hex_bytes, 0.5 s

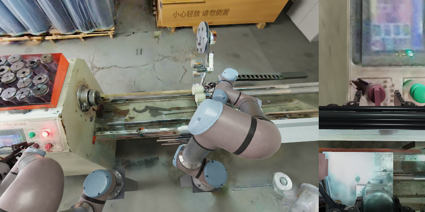R 371 902 524, 0 100 0, -100 0 -7, 46. L -691 816 197, -4 71 70, -4 -70 71, 51. Camera 1149, 0 87 49, 100 0 0

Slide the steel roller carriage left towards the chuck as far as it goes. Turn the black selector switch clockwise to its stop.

7FF97F800800800800EEA7FD8017947FB804802000
